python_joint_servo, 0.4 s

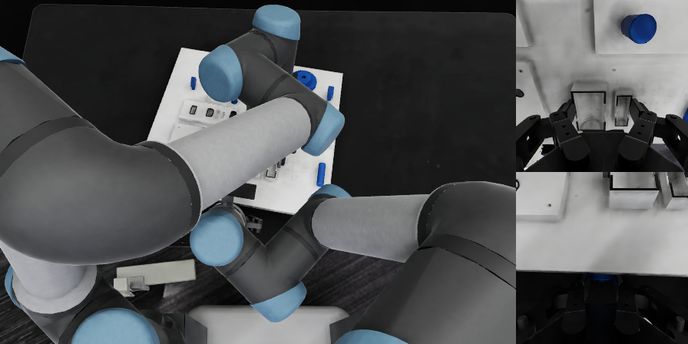R joints -135 -75 142 -171 -107 54, 253 93 30, 37 -3 -93, -18 -98 -4, 31. L joints -222 -74 114 -106 -103 -28, 358 28 82, -45 9 -89, -21 -98 1, 69. Camera -11 56 971, 36 -2 -93, -3 -100 1
right.servo_j([-2.359, -1.311, 2.472, -2.985, -1.860, 0.936])
right.gripper.move(0.031)
left.servo_j([-3.880, -1.294, 1.983, -1.849, -1.805, -0.480])
left.gripper.move(0.069)

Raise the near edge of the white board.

right.servo_j([-2.359, -1.308, 2.472, -2.987, -1.860, 0.936])
right.gripper.move(0.047)
left.gripper.move(0.029)
